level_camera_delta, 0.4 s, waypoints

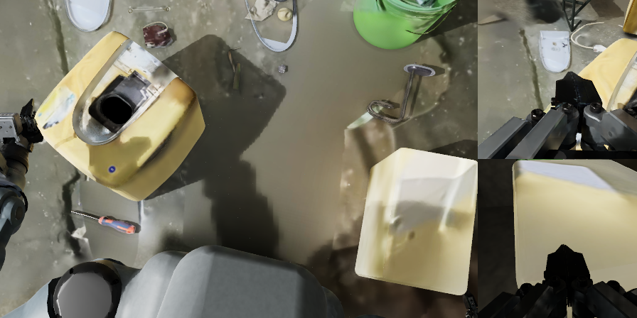R 573 1197 -78, -18 22 96, 5 98 -21, 0. L -483 1009 353, -3 42 91, 100 0 3, 0. Camera 1443, 0 98 21, 100 0 0

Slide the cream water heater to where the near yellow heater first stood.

R475500498502498504500 L500500500500500500500
